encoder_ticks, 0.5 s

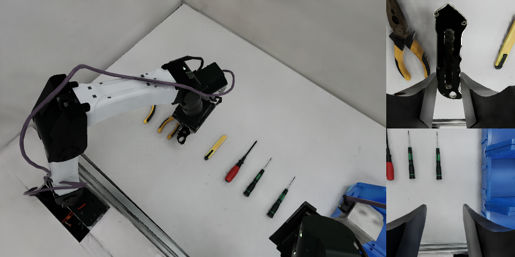R joints 32 71 74 -56 21 25, 277 -191 227, 67 -2 -75, -2 -100 1, 52. L joints -20 115 91 -57 -3 -21, 367 173 63, 17 -1 -99, 3 -100 1, 33. Camera 155 -24 759, 28 24 -93, 63 -77 -1
2409,2857,2889,1406,2293,2335,52,1823,3357,3087,1395,2018,1812,33

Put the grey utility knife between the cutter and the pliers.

2409,2857,2889,1406,2293,2335,52,1799,3422,3088,1448,2000,1794,0
